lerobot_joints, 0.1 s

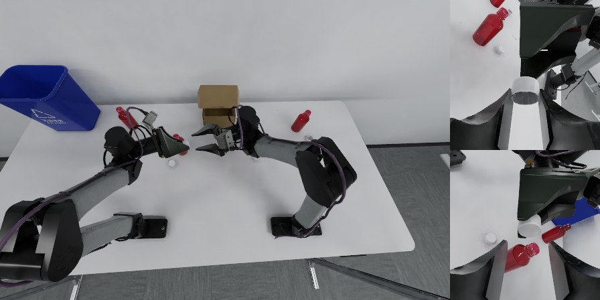R joints 35 109 62 48 -76 -44, 282 83 218, -36 93 0, 67 25 70, 51. L joints -4 76 27 47 67 -45, 270 127 213, 34 -94 -2, -64 -24 72, 30. Camera -1 1 728, 44 -3 -90, -1 -100 3
{"right_j1.pos": 35.3, "right_j2.pos": 109.2, "right_j3.pos": 61.6, "right_j4.pos": 47.5, "right_j5.pos": -75.7, "right_j6.pos": -44.4, "right_grip.pos": 58, "left_j1.pos": -3.5, "left_j2.pos": 76.2, "left_j3.pos": 27.2, "left_j4.pos": 47.0, "left_j5.pos": 66.9, "left_j6.pos": -44.7, "left_grip.pos": 35}

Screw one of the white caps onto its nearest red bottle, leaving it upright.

{"right_j1.pos": 37.4, "right_j2.pos": 110.6, "right_j3.pos": 63.7, "right_j4.pos": 47.4, "right_j5.pos": -72.9, "right_j6.pos": -44.3, "right_grip.pos": 58, "left_j1.pos": -3.5, "left_j2.pos": 76.2, "left_j3.pos": 27.2, "left_j4.pos": 47.0, "left_j5.pos": 66.9, "left_j6.pos": -44.7, "left_grip.pos": 27}
